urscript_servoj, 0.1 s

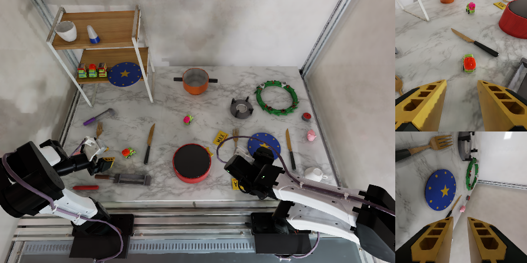R joints 54 61 25 -35 61 -24, 221 -258 118, 78 -41 -47, 44 -17 88, 21. L joints 40 91 34 -34 55 92, 250 324 56, 52 -65 -55, -79 -61 -2, 47. Camera -109 -6 850, 50 -1 -86, -1 -100 1
servoj([0.9419, 1.0688, 0.4304, -0.6123, 1.0612, -0.4126]) # right
rq_move(199) # right
servoj([0.6973, 1.5870, 0.5942, -0.5857, 0.9675, 1.6124]) # left
rq_move(127) # left

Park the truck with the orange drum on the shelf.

servoj([0.9512, 1.0626, 0.4621, -0.5828, 1.0990, -0.4211]) # right
rq_move(196) # right
servoj([0.6569, 1.6001, 0.5287, -0.4835, 1.0381, 1.5725]) # left
